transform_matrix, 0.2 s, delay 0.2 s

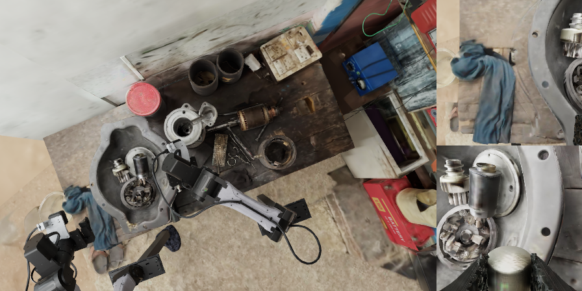R 332 3 266, 31 43 -85, 6 -90 -43, 29. L 268 347 323, 48 0 -88, -1 -100 -1, 93. Camera 292 -147 1404, 5 -1 -100, -35 -94 0
right matrix: 0.949 0.061 0.310 0.332 -0.082 -0.899 0.430 0.003 0.305 -0.434 -0.848 0.266; gripper: 0.029
left matrix: 0.877 -0.011 0.480 0.268 -0.014 -1.000 0.002 0.347 0.480 -0.009 -0.877 0.323; gripper: 0.093

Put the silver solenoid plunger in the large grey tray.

right matrix: 0.936 0.142 0.322 0.352 -0.043 -0.862 0.505 0.080 0.349 -0.487 -0.801 0.251; gripper: 0.000
left matrix: 0.877 -0.011 0.480 0.268 -0.014 -1.000 0.003 0.347 0.480 -0.009 -0.877 0.323
